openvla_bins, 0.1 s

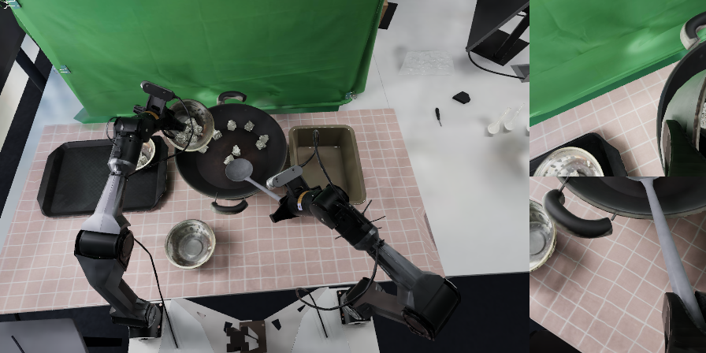R 52 69 835, -34 7 94, 82 -47 33, 15. L -274 -183 935, 11 -34 93, 93 37 3, 7. Camera 1026, -1 -46 -89

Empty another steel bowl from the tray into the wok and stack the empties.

128 128 128 128 128 128 0 145 121 130 137 117 159 0
